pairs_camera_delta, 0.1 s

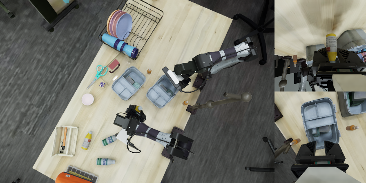R 223 -46 1146, -36 42 83, -57 -81 16, 32. L 1 114 1159, 13 -36 92, -80 -59 -11, 39. Camera 1244, -1 -19 -98

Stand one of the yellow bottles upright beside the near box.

R: position x=+0 y=+0 z=+0 rotation rx=+0.0 ry=+0.0 rz=+0.1 grip=+1 | L: position x=+46 y=-12 z=-1 rotation rx=+1.8 ry=+13.3 rz=-10.1 grip=-39
